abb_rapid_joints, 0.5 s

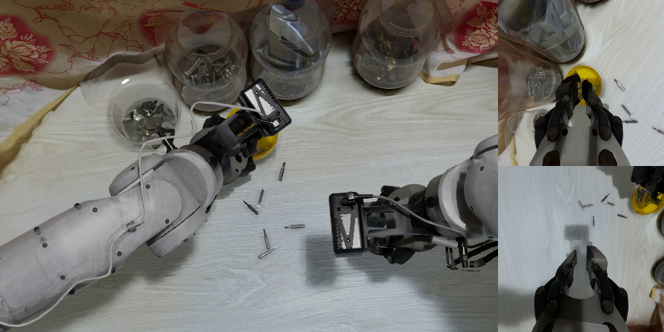R joints 22 -69 -62 -79 -34 -39 -17, 410 -105 96, -17 51 -84, 95 32 0, 17. L joints 57 -70 -38 -79 73 8 -37, 528 74 35, 70 -26 -66, -56 -78 -28, 4. Camera 188 -17 1036, 28 8 -96, 26 -97 0
T_ROB_R: MoveAbsJ [22.3,-69.3,-62.4,-78.7,-34.0,-39.3,-17.0], vmax, fine, tool0;
T_ROB_R: g_MoveTo 16.7;
T_ROB_L: MoveAbsJ [56.5,-70.3,-38.2,-79.5,73.0,7.8,-37.0], vmax, fine, tool0;
T_ROB_L: g_MoveTo 3.5;

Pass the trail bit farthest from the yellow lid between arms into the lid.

T_ROB_R: MoveAbsJ [23.2,-71.5,-62.3,-79.1,-31.2,-39.2,-12.8], vmax, fine, tool0;
T_ROB_R: g_MoveTo 17.4;
T_ROB_L: MoveAbsJ [56.6,-70.3,-38.2,-79.4,73.1,7.9,-36.9], vmax, fine, tool0;
T_ROB_L: g_MoveTo 15.1;
